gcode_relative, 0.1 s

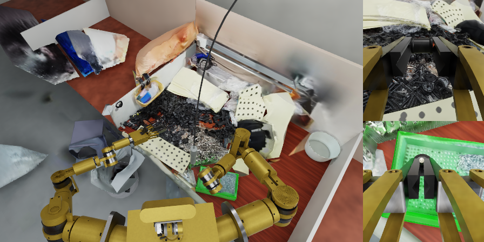R 287 -214 91, 46 -6 -89, -15 -99 -1, 4. L 606 46 175, 48 -83 -28, -83 -53 17, 28. Camera -129 -39 1346, 55 -3 -83, -8 -100 -2

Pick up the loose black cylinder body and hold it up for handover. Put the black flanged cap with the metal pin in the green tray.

T1 G91 G1 X3.3 Y-0.4 Z-5.0 A0.0 B0.0 C0.0 S0.0
T2 G91 G1 X-9.7 Y-9.8 Z5.3 A-1.6 B-1.3 C-3.7 S0.5
